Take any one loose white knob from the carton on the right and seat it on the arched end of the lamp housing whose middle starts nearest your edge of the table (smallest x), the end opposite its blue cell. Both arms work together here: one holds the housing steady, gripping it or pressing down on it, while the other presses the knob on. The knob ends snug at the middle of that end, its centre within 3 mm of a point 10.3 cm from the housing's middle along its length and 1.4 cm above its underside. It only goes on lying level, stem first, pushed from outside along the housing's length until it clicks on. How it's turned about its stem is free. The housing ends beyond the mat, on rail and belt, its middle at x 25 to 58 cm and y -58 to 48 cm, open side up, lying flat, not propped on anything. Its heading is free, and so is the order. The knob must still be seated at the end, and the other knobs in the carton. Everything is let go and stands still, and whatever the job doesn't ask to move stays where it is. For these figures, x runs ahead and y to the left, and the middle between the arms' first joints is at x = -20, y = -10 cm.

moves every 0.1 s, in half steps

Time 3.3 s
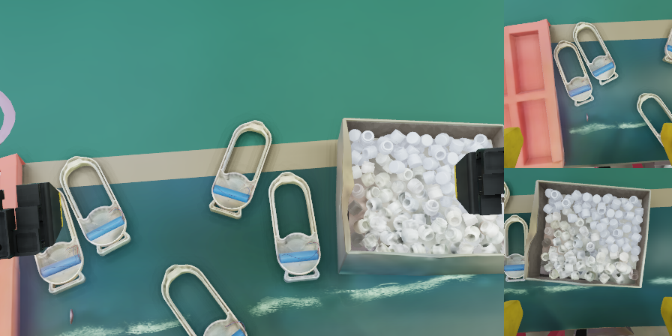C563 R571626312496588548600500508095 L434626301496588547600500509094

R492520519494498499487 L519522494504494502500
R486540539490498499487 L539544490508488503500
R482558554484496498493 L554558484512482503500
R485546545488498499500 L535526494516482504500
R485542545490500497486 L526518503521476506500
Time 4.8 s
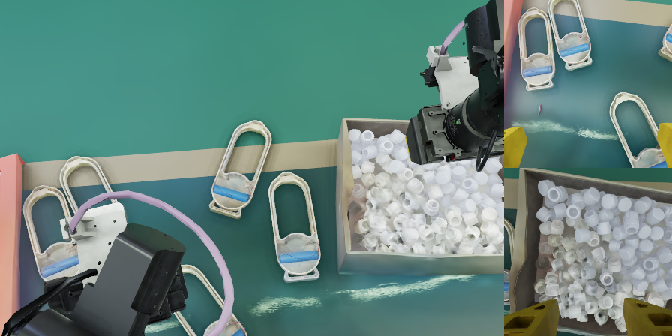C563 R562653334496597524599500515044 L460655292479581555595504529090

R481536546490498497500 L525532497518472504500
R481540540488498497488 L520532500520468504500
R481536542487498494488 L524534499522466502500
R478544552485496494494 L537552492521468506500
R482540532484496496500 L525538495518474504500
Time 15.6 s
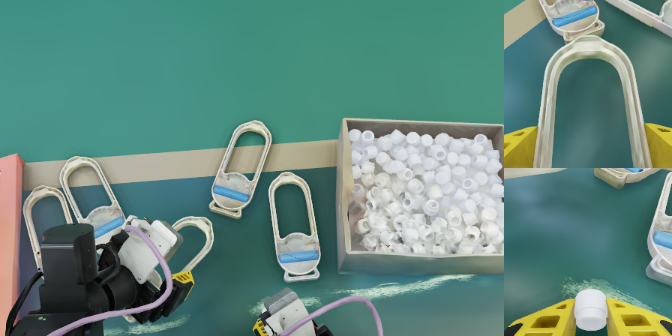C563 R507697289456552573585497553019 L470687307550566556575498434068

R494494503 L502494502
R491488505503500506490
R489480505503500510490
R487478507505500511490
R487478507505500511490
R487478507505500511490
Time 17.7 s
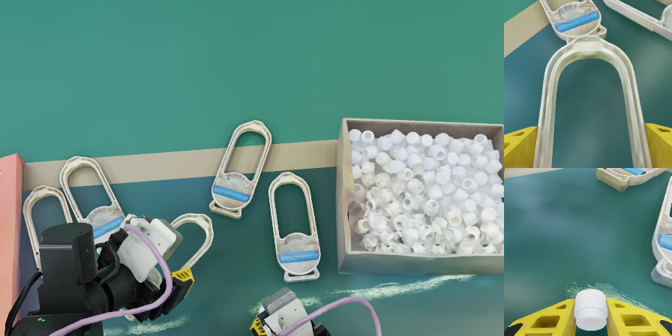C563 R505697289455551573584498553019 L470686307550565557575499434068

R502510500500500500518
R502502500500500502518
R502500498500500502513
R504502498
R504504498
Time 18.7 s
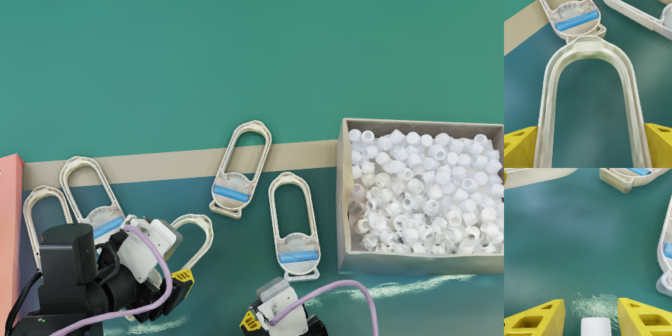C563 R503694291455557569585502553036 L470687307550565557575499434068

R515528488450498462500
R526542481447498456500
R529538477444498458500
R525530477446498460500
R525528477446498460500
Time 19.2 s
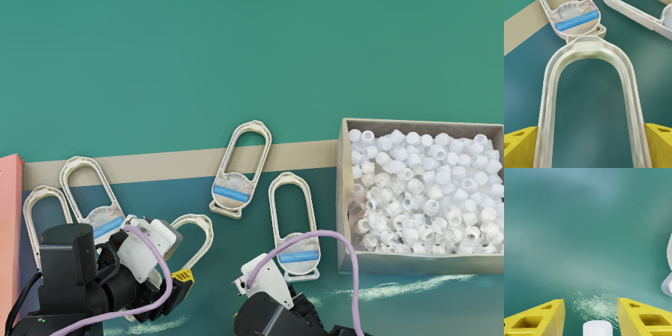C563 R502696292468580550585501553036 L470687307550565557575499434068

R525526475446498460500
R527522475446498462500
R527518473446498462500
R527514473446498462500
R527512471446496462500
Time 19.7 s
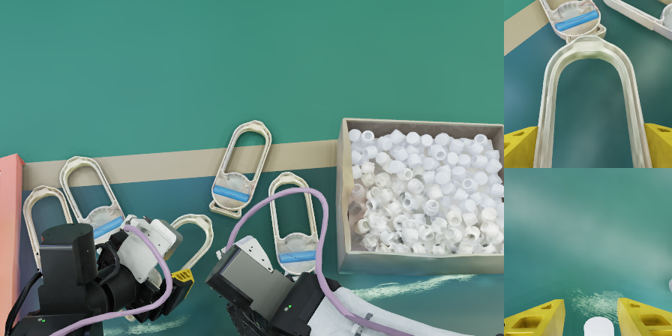C563 R502697292482594528585501552036 L470687307550565557575499434068

R529510471459496469500
R532508469472496477500
R532504469482496484500
R523502478487496489500
R516500486491496491500
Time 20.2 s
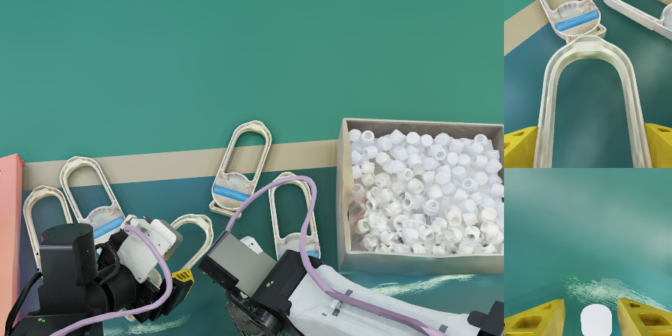C563 R504698290491599513585501552036 L470687307550565557575499434068

R513498487493496491500
R511498491495498493500
R509500495496498496500
R506500497
hold
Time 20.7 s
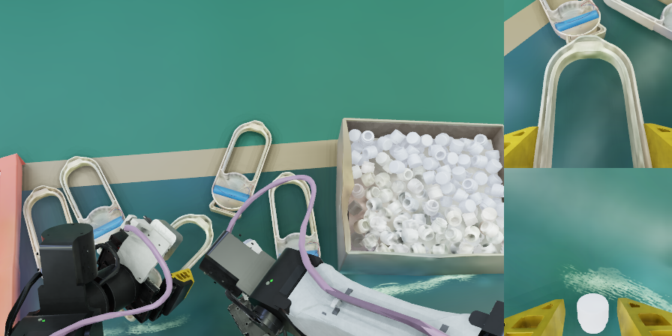C563 R505698288494599510584499554036 L470687307550565557575499434068

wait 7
R498504502
R500508502
R502508502
R502506500
R502506500500500500472
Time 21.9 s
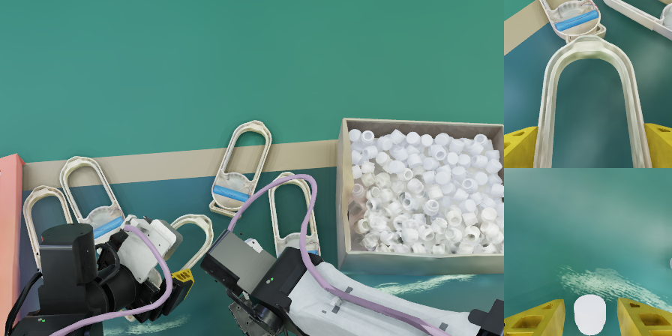C563 R506698289494599510585499553036 L470687307550565556575499434068

R502506498500500500472
R502506498500500500486
R502506498500500498490
R502506496500500498490
R504506496498500498490
R504474496500516498490
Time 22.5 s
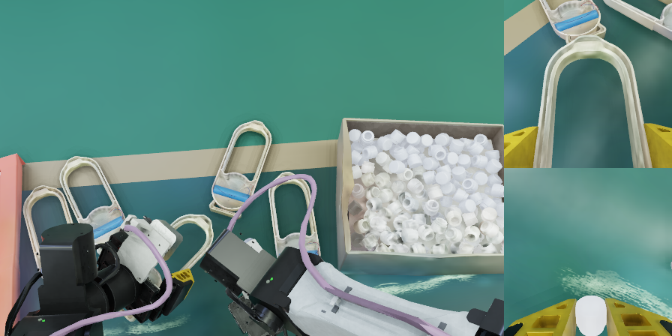C563 R505698289494599511585500553019 L470687307550565556575499434068

R504444496498534498490
R500442518500546500490
R495446542504554500490
R498462552504556500490
R504476557500558496490
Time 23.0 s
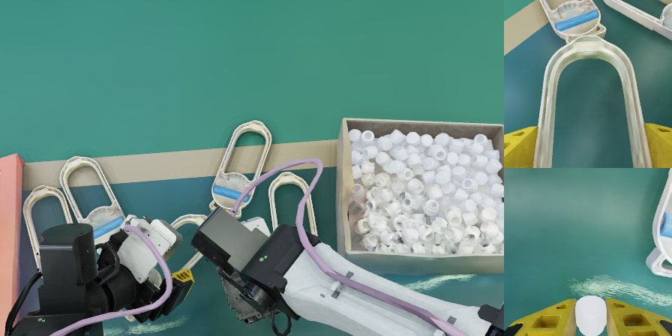C563 R503691293494599512594501534019 L470687307550565556575499434068

R506486555499558494490
R504486555499558494490
R502482557500558496490
R502480557500558496490
R504480557500558496490
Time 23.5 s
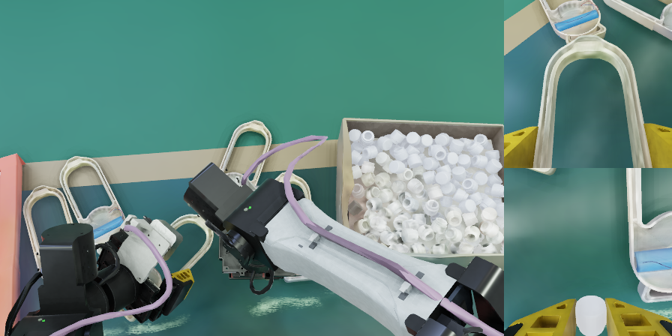C563 R502690305499599512600501501019 L470687307550565556575499434068

R506482555501556494490
R506484553501556494490
R506484553499556494490
R506484553499558494490
R506484553499558494490
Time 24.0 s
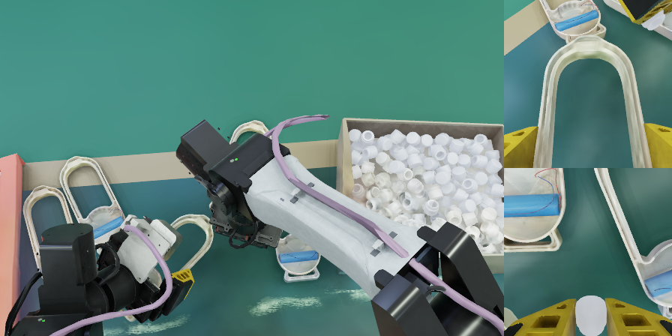C563 R499687319503599511594501466019 L470687307550565556575499434068

R497486544499558492490
R490490535499552492490
R492494519497542492490
R493496509497534492490
R494496501497528490490
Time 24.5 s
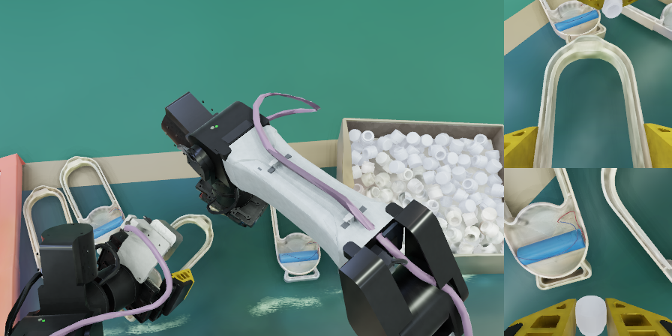C563 R495687327505599510582501443019 L470687307550565556575499434068

R490496501499524492490
R492496499499522492490
R492496495499518492490
R491496495499516492490
R491498495499514492490
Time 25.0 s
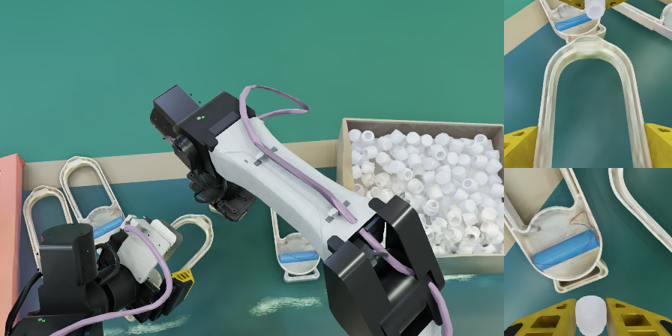C563 R491687329507599509575501434019 L470687307550565556575499434068

R490498497499514492490
R497498494499510490490
R503498490499506490490
R507498489499504490490
R507496491499504492490
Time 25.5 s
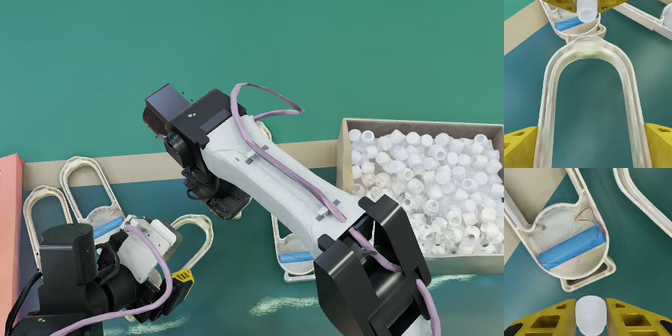C563 R490687329508599508573500431019 L470687307550565556575499434068

R505496491501502492490
R505496492501502492490
R505498492501502494490
R502498496
hold
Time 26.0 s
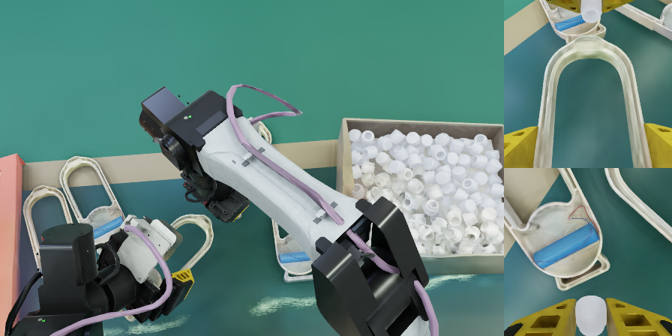C563 R490686328511599508572498430019 L470687307550566556575499434068

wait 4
L504500500
L506500499500504500490
R493500493500496500490 L504500500
R485500488 L504500500
R480500482500492500490 L504500500
R478500479500492500490 L504500500
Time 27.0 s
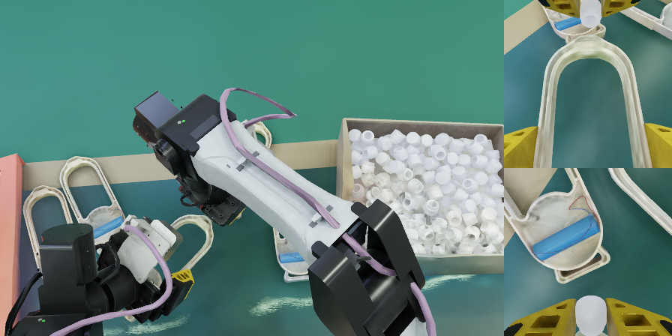C563 R488686326511599509573498432019 L470687307550566556575499434068

R485500486500494500490 L504500500
R489502487498494500490 L504498502
R486500484498494502490 L504498502
R482500480498494502490 L504498502
R478498477498492502490
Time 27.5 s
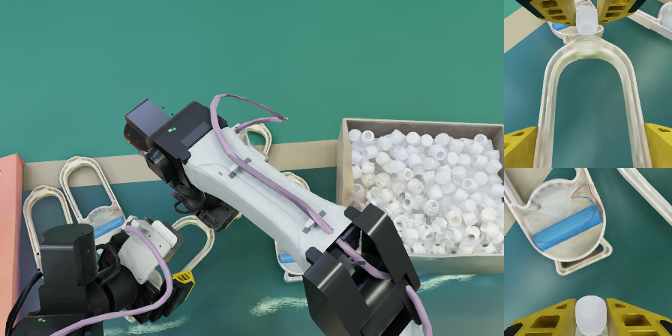C563 R487687325512599510575497434019 L470687307551566556575499434068

R478500477496492504490
R475498473496492504490
R476498477495494506490
R480498482495496506490
R480496480495494508490
R478496479495496508490
R478496479495496508490
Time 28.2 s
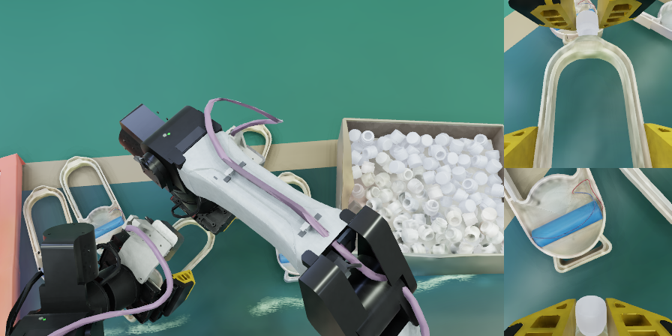C563 R487687324514598511576497435019 L470687307551566555575498433068

R478496479495496508490
R480496482495496508490
R480496482495496508490
R482496482495496508490
R491500491495496508490
R502502500495496508490
R500502500495496508518
R500498500495496508518 L500496504
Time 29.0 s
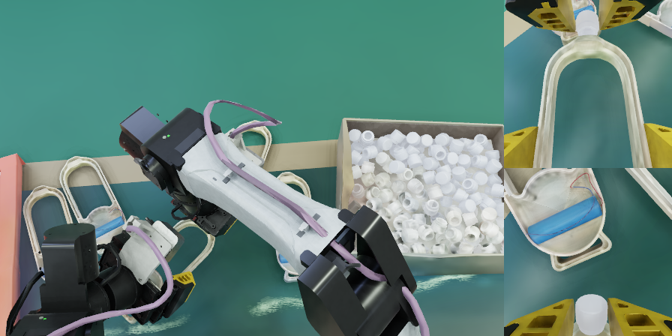C563 R486688323512599509577496436029 L471687306551566555574498433068

R502494504497498506513 L499494506
R511492511 L498498502
R513492513
R513492513
R525468525
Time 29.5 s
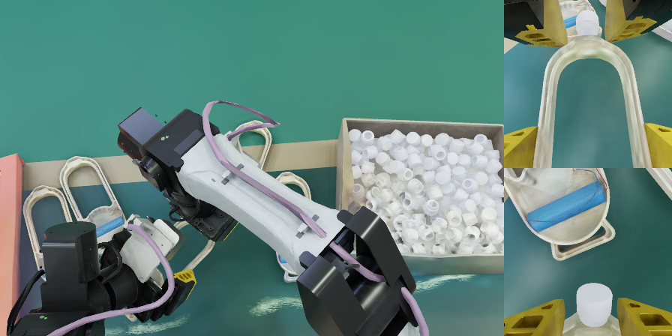C563 R485688322511599507578496437036 L471687307551566555574499433068

R538444534
R540434535
R560428525 L500504496
R576432506 L499504494
R573440496 L499506494
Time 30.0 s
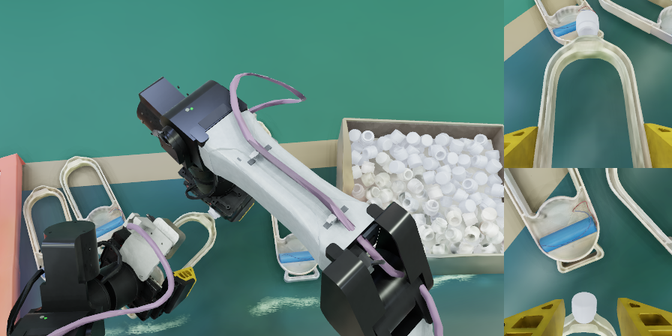C563 R490680327509599508577498437036 L471686308551565556574500433068

R573442492 L495504524498490500490
R571450492 L490504553498480500490
R576458488 L485504583498470500490
R559466492 L481496578500472502490
R559464494 L480488588504470502490
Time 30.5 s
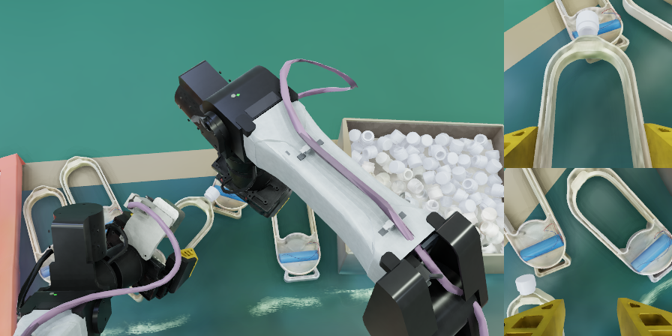C563 R502671325509599508577498437036 L470688315548566558579497439068

R561462493 L476488592504466502490
R574460490 L476494604504462502490
R563462493 L477496582504468502490
R541472496 L477494582504468502490
R523488496 L474494588502464502490
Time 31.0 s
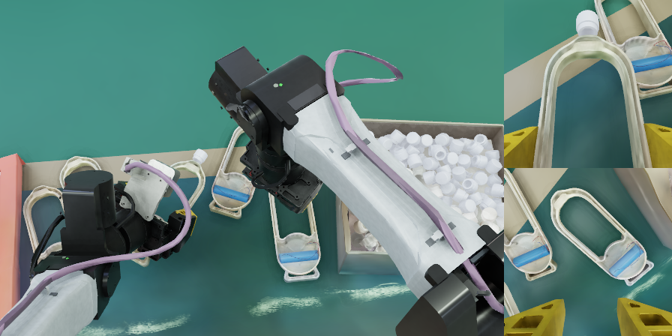C563 R511665324508599509577499437036 L467687330537566566588497453068

R516498498 L474494604502462504490
R514498498 L477494582502468504490
R512496497 L475496580502466504490
R514496498 L473500581502464502490
R512496497 L473502598500460502490
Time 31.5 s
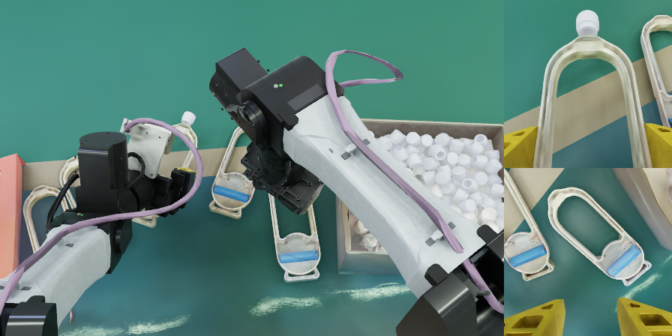C563 R512665324509599508578498437036 L465687347526566571595498468068

R510496499 L475502576500466502490
R508494501 L474508574500468504490
R506494503 L474518574500468504490
R506496503 L473526581498466504490
R504500504 L476536572496470504490
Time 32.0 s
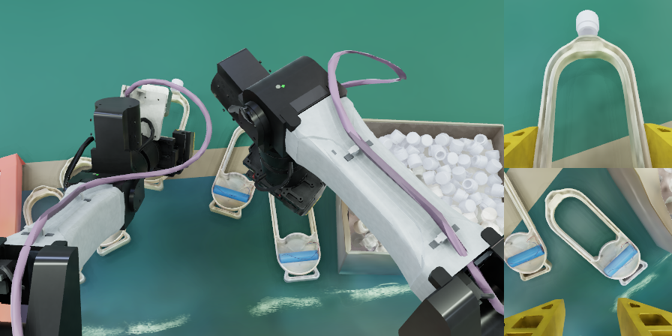C563 R513664323510599508578498437036 L462688362515564575598498482068

R502500504 L478538556496476504490
L479538542498480504490
L482536532498482504490
L483530528498484504490
L487520531502486504490
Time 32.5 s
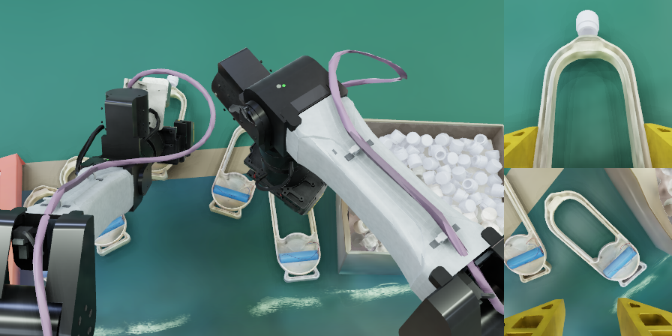C563 R513664323510599508577497437036 L461694368510566574599497489068

L487512529502488504490
L488516521502490504490
L490520515502490504490
L491524511502490504490
L491524511502492504490
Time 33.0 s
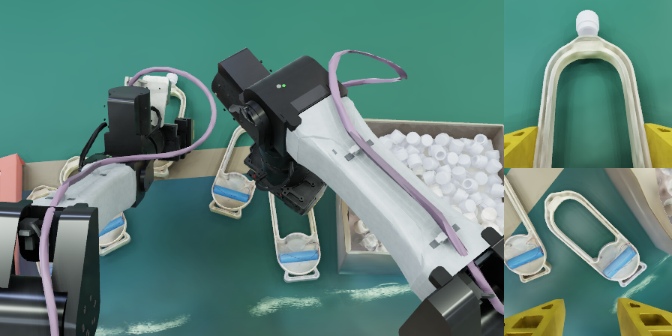C563 R513664323510599508577497437036 L460696370509566574600498490068

L491518509502492504490
L491514509502492504490
L491512507502492504490
L491512507502492504490
L491512507502492504490
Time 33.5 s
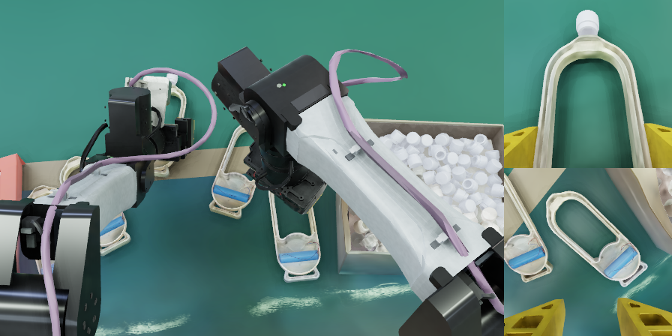C563 R513664324510599509577498437036 L460697371508566575600498491068

L491514507502492504490
L491512505500492502490
L496506504
L496502502
L496502502
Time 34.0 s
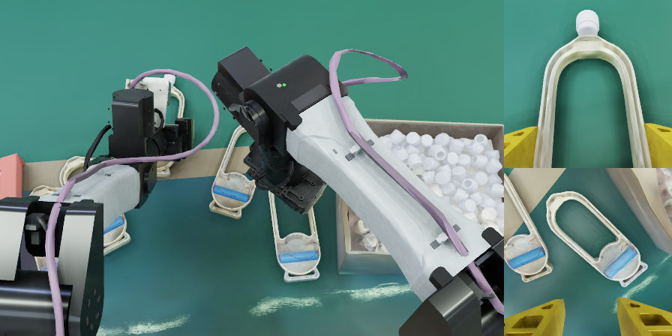C563 R513664324510599509577498437036 L460698371505566575600499494068

L496502502
hold
hold
hold
hold
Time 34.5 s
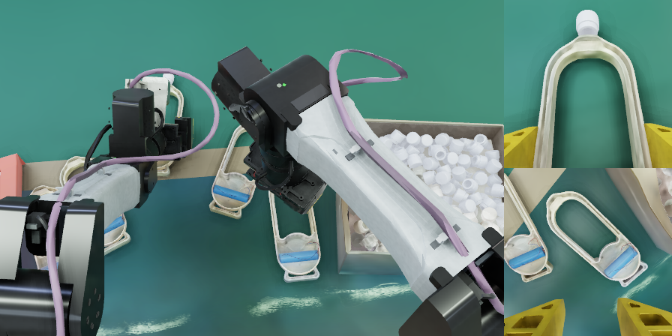C563 R513664324510599509577498437036 L459698372505565576600499495068

L500502498498502500520
L502502498500502500520
L502502496498502500515
L502504496
L500504496
L500502496
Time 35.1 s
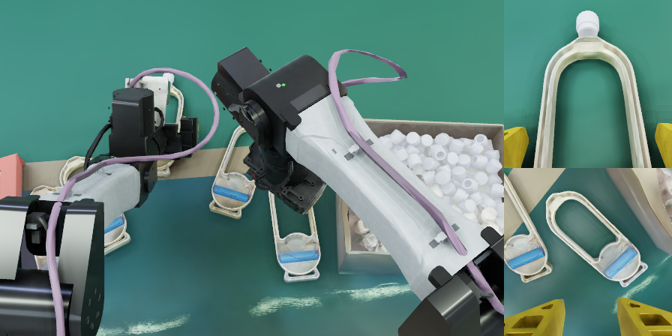C563 R513664324510599509577498437036 L459698372505565575600499495087

L501472490
L500442484
L499408470
L498372462506500501500
L498352449510500499500
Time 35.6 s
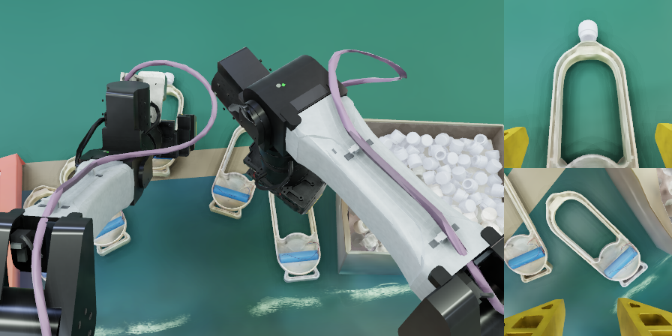C563 R513664324510599509577498437036 L459692369505568573600499495087

L495364433
L494422443
L496470459
L499504474492500501500
L498514478492500501500
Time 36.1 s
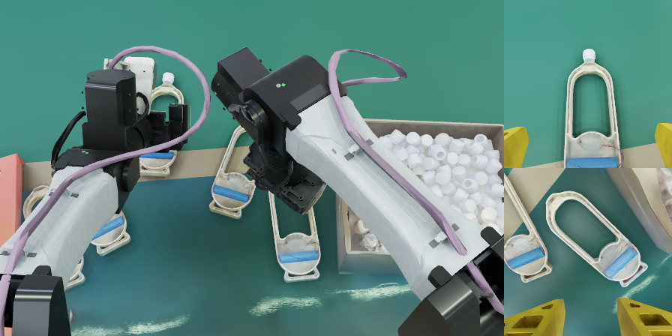C563 R513664324510599509577498437036 L459674362505565576600499495087

L498506484
L497498490
L500488496
L500482500
L500482502
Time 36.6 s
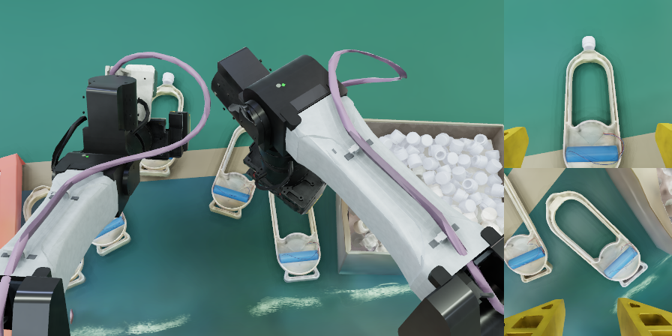C563 R513664324510599509577498437036 L459676360505567574600499495087

L500486502
L500494502
hold
hold
hold
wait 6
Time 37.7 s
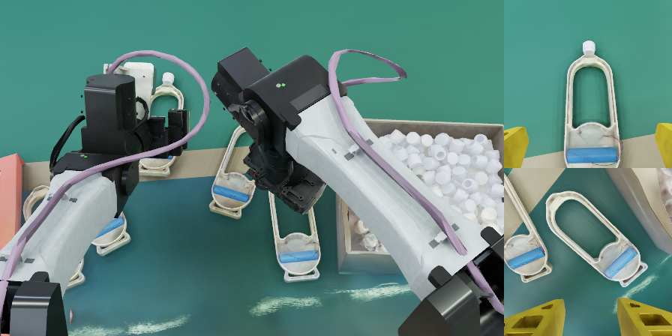C563 R513664324510599509577498437036 L459674361505566575600499495087

hold
hold
hold
hold
